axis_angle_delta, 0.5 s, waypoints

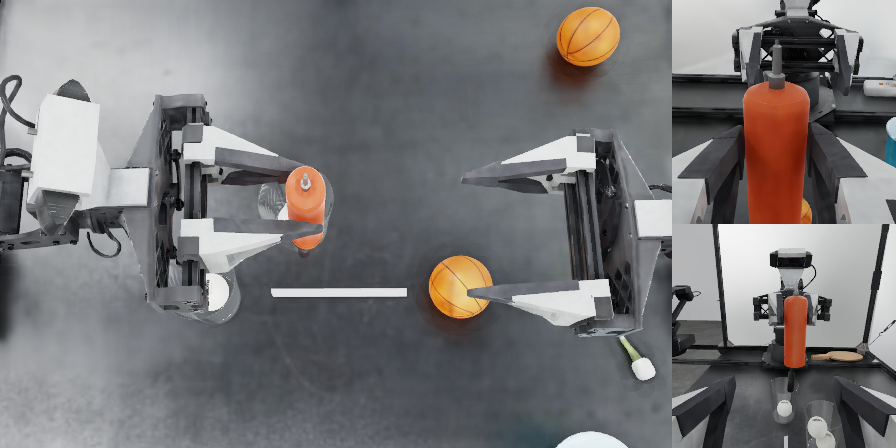R -3 -108 254, -1 100 2, 100 1 1, 79. L 13 23 287, 3 -100 -4, -100 -3 1, 33. Camera -153 -6 793, 28 1 -96, 0 -100 -1

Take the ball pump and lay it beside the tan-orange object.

right position: 0.0 -2.1 -1.0; rotation: -1.00 -0.02 -0.02 1.4; gripper: 8.1
left position: 9.4 10.7 -3.6; rotation: 0.85 0.19 0.49 32.3; gripper: 0.0
